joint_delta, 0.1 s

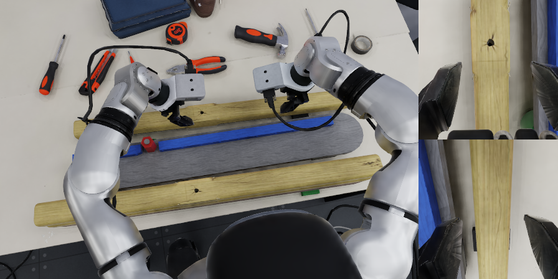R joints -102 -55 97 25 37 26 66, 337 -162 88, 3 17 -98, 100 -6 2, 56. L joints -99 41 -91 41 -46 11 -68, 349 47 89, -2 -49 -87, -100 7 -1, 61. Camera 86 52 682, 30 -6 -95, -19 -98 0

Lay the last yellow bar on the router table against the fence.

R500500499500500500500499 L503499500503501498502497
